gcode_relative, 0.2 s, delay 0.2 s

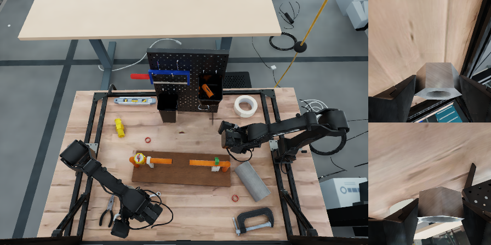R 121 -246 81, 65 11 -75, 21 93 31, 42. L -268 263 49, -33 51 -80, -91 7 42, 48. Camera -314 -31 1029, 45 2 -89, 0 -100 -3

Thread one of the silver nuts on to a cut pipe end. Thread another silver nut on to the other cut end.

T1 G91 G1 X-5.7 Y8.2 Z6.4 A3.5 B1.2 C-0.4 S28.5
T2 G91 G1 X-0.7 Y-0.9 Z0.3 A-2.5 B4.2 C-3.3 S28.5
